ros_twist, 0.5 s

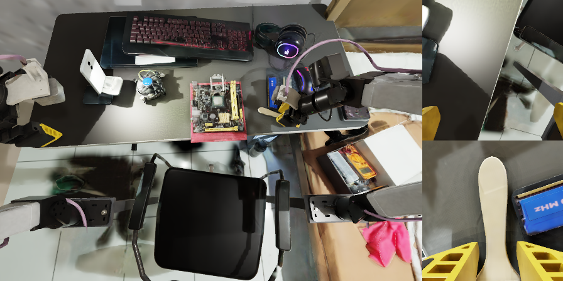R 308 -250 14, 15 40 -90, 93 -37 -2, 32. L 227 367 187, 8 -23 -97, -93 -38 1, 94. Camera 56 5 547, 29 -2 -96, -1 -100 1

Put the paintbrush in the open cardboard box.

right_twist: {linear: {x: -0.001, y: 0.000, z: -0.001}, angular: {x: 0.00, y: 0.00, z: 0.00}}
right_gripper: {position: 0.015}
left_twist: {linear: {x: 0.000, y: 0.000, z: 0.000}, angular: {x: 0.00, y: 0.00, z: 0.00}}
left_gripper: {position: 0.094}
